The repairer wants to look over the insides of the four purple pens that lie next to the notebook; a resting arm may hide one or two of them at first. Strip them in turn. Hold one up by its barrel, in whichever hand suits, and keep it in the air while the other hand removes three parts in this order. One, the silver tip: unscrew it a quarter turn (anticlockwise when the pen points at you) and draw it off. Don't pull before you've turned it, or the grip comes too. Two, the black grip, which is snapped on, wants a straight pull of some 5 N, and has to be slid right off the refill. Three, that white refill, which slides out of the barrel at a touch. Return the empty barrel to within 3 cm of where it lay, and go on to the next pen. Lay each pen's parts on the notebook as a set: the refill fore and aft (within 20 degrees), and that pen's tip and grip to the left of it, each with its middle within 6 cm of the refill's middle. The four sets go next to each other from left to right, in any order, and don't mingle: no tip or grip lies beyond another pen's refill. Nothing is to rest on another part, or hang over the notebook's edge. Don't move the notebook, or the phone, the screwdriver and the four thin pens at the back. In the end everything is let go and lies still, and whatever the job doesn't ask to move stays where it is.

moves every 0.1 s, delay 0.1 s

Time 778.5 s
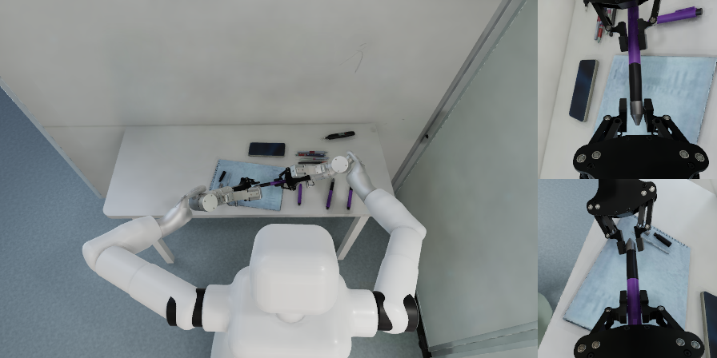C557 R509765418412547502481460590013e602719348 L492767416567550555517562423014e393708325

L500501499499500500487
L500501499500500500487
L500501500500500500487
hold
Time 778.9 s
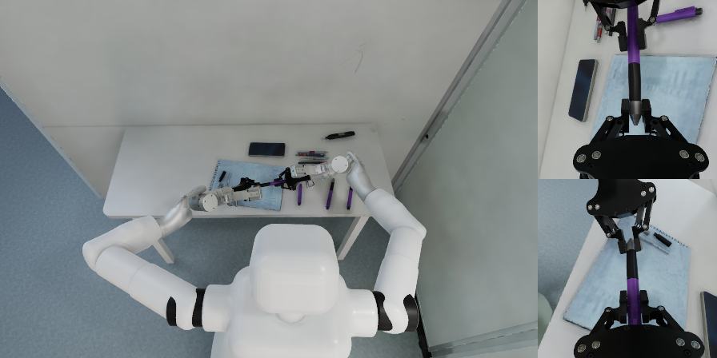C557 R509765418412547502481460590013e602719348 L492767416567550555517562423014e393708326

R500500500505500501490 L500501499495500499490
R500500500509500502490 L500501499491500498490
R500499500517501505490 L500499500484500496490
R501500500525501507490 L501500500478500494490
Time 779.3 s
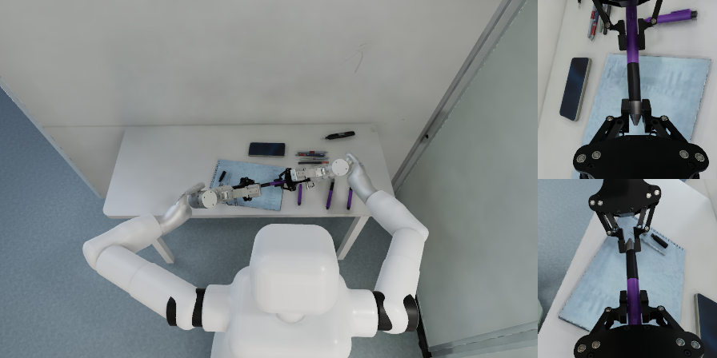C557 R508765417411545509482447583013e605721345 L491767416568555548519550415014e394708327

R501499500527501508490 L502499501475500493490
R501499500527501508490 L502499501474500493490
R501499500528500509490 L501499501473501493490
R501499500528500509490 L502499500473501493490
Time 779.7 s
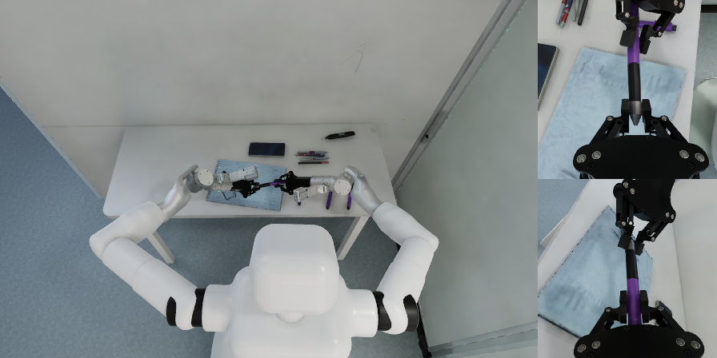C557 R508766417407529524487416553013e611725339 L492768415574563524521512403014e399707334

R501499501527501509490 L502499502475500494490
R502499501526501508490 L502499502476500494490
R502499501519501506490 L502499502482500495490
R501500501512501504490 L501500502488500497490
